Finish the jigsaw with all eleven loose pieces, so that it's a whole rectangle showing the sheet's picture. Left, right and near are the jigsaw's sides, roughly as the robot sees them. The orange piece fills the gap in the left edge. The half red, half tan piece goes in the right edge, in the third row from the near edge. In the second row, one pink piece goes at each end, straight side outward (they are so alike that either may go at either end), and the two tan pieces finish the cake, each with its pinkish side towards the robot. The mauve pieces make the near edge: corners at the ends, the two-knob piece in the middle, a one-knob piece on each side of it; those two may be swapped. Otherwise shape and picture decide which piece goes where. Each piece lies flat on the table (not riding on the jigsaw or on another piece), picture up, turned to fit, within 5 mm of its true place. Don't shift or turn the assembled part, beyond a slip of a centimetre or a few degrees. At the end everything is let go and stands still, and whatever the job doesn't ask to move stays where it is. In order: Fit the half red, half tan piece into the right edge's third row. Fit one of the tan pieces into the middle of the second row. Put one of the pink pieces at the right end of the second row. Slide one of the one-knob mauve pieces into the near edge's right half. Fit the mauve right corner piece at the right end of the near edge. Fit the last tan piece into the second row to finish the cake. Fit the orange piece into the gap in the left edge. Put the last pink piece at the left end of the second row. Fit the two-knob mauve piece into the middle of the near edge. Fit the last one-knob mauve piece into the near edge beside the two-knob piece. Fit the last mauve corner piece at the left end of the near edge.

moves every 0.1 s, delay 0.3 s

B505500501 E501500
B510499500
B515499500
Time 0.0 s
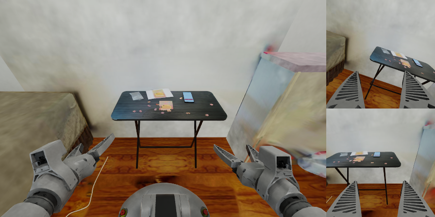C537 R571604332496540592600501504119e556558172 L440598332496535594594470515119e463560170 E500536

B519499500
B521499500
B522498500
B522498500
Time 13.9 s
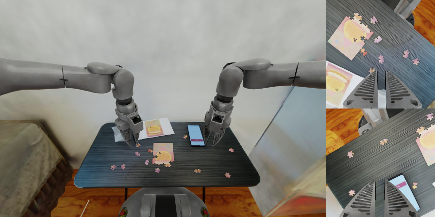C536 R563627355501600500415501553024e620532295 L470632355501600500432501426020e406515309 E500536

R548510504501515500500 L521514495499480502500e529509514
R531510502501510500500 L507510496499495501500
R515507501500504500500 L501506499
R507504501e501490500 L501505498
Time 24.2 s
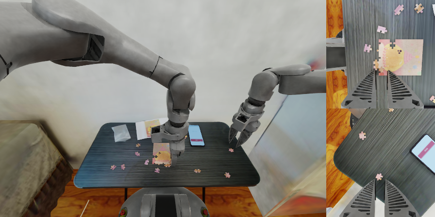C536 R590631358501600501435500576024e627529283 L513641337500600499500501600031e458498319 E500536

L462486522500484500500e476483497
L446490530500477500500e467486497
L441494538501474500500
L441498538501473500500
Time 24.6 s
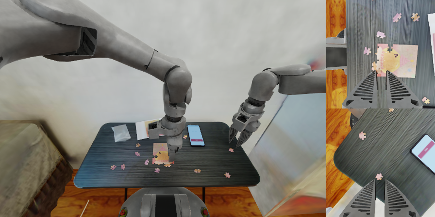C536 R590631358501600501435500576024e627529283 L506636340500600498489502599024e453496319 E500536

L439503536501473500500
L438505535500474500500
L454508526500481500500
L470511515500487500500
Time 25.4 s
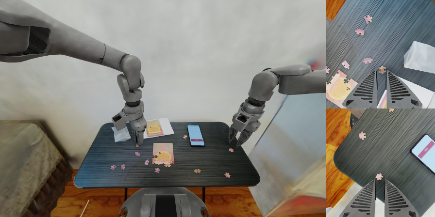C536 R590631358501600501435500576024e627529283 L469638362500600499438501578024e434497318 E500536

L498505500e505497500
hold
hold
hold
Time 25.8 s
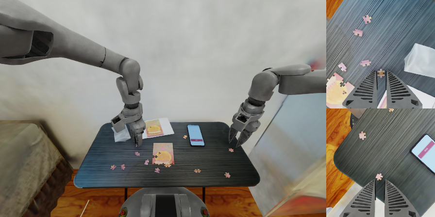C536 R590631358501600501435500576024e627529283 L468641361500600499438501578024e435498318 E500536

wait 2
L501501500500498500500
L502502500
L500503501501498500500
L501503499
L500503498
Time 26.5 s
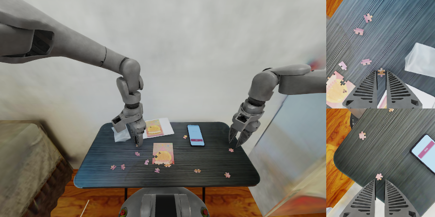C536 R590631358501600501435500576024e627529283 L469641362500600499437501577024e435498318 E500536

L500502498
L499502498
L499502499
L499502499
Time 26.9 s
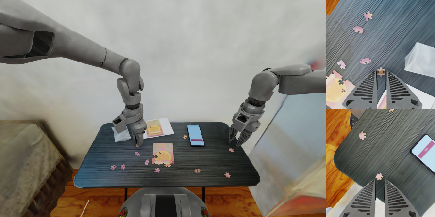C536 R590631358501600501435500576024e627529283 L469642362501600500436500576024e435498319 E500536

hold
L500501500
hold
L500501500
hold
hold
hold
hold
hold
L500501500
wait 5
L500501500500500500492
L500501500500500500492
L500501500500500500495
hold
hold
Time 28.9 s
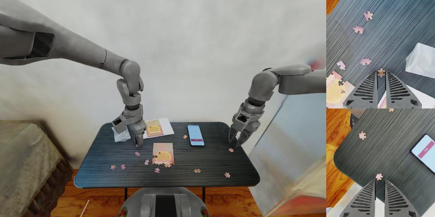C536 R590631358501600501435500576024e627529283 L469642362501600500435500576017e435498319 E500536

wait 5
L500497500
L500493500
L503492497500506500500
L506494493499512500500
L513495487500526500500
L521495483500538500500
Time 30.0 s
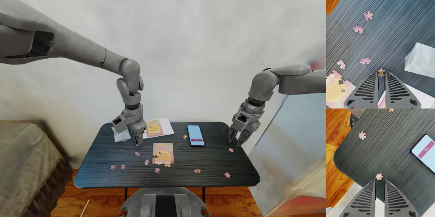C536 R590631358501600501435500576024e627529283 L469641361501600500437500578017e435497318 E500536

L527495477499545499500
L527496476500548500500
L529495475500549500500
L529495475500549500500
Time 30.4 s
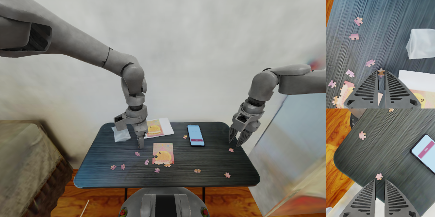C536 R590631358501600501435500576024e627529283 L475640356500600499480501598017e438493317 E500536

L528496476500549500500
L528497475499549500500
L527498475499549500500
L526498475500549500500
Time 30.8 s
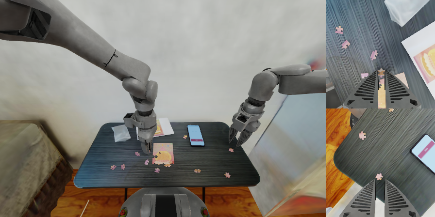C536 R590631358501600501435500576024e627529283 L486639348500600500547500588017e444487315 E500536

L525498474500549500500
L525499474499549501500e524495496
L517500480499536501500
L511500488500523500500
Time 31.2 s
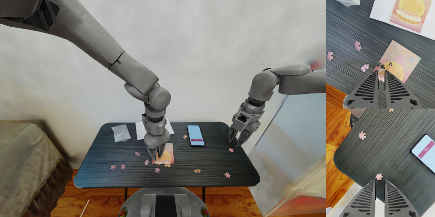C536 R590631358501600501435500576024e627529283 L497638339501600501593499537017e452484314 E500536

L506500496501511500500e518494493
L503500499500503500500e520493492
L500500502
L501500502
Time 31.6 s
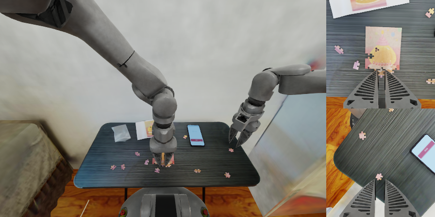C536 R590631358501600501435500576024e627529283 L502639333500600499600500501017e458483312 E500536

L500501501
Le515496494
L500503500e518496493
L501502502
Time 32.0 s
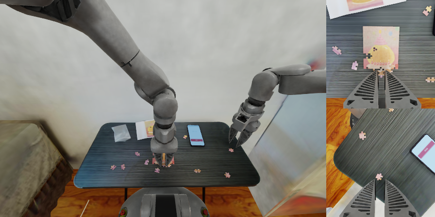C536 R590631358501600501435500576024e627529283 L502639334500600499600500501017e463482311 E500536

L500502501
L500502501
L500502500e511499496
L500502500e512498495
